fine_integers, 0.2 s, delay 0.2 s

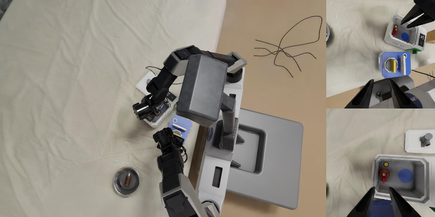R 322 -21 137, 14 6 -99, -35 -93 -11, 26. L 182 115 189, -1 -26 -97, -17 -95 25, 29. Camera 207 206 1051, 7 -28 -96, -97 -26 0
32206,-2142,13654,-29980,5557,-1992,2615,18156,11526,18947,28720,-2418,207,2857

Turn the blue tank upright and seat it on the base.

34642,-7574,19163,-25687,3292,-1330,3542,18103,10944,18841,28885,-2432,175,2766
